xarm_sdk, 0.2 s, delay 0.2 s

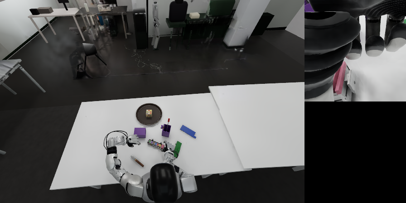R 287 -53 29, 22 46 -86, -90 43 0, 59, tips -12 -67 134, -12 -140 131, 4 -79 86, 19 -84 84, 33 -87 74. L 285 167 120, -1 -1 -100, 26 -96 1, 32, tips -13 74 135, -14 119 134, -1 79 85, 14 83 83, 28 83 77. Camera -73 42 1062, 64 -2 -77, -6 -100 -2
right.set_servo_cartesian([287.4, -53.4, 28.7, 179.9, 30.5, -115.8])
right.set_gripper_position(593)
right.move_thumb(-11.7, -66.5, 134.3)
right.move_index(-11.9, -140.2, 130.8)
right.move_middle(3.8, -79.4, 85.9)
right.move_ring(18.6, -83.6, 83.7)
right.move_little(33.3, -87.4, 73.7)
left.set_servo_cartesian([284.6, 167.0, 120.5, 179.6, 0.5, 15.2])
left.set_gripper_position(314)
left.move_thumb(-12.8, 74.3, 135.3)
left.move_index(-14.2, 119.2, 134.4)
left.move_middle(-1.0, 79.2, 85.1)
left.move_ring(13.9, 82.6, 83.2)
left.move_little(28.3, 82.8, 76.7)

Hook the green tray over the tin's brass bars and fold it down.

right.set_servo_cartesian([287.5, -48.6, 21.5, 179.4, 30.6, -115.5])
right.set_gripper_position(634)
right.move_thumb(-11.6, -66.7, 134.3)
right.move_index(-11.9, -140.0, 130.8)
right.move_middle(3.8, -79.4, 86.0)
right.move_ring(18.6, -83.6, 83.9)
left.set_servo_cartesian([285.0, 167.1, 121.1, 179.4, 0.4, 15.2])
left.set_gripper_position(350)
left.move_thumb(-12.7, 74.7, 135.1)
left.move_index(-14.1, 118.7, 134.3)
